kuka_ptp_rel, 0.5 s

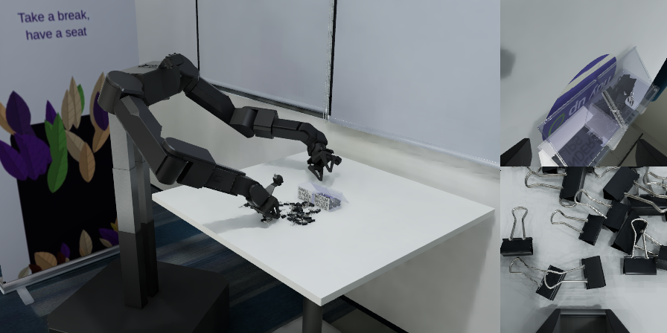R joints -64 33 100 -81 -70 1 23, 501 -80 19, 37 53 -76, 82 -58 0, 24. L joints 45 -29 -29 49 113 35 -58, 598 263 58, 40 -72 -56, 62 -24 75, 60. Camera 987 -1670 802, -32 88 -34, 94 34 0

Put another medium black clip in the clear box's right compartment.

R: PTP_REL {A1 -4.96, A2 -1.86, A3 -1.43, A4 -6.57, A5 0.71, A6 -9.72, A7 8.08}
R: GRIP(19.0)
L: GRIP(60.5)
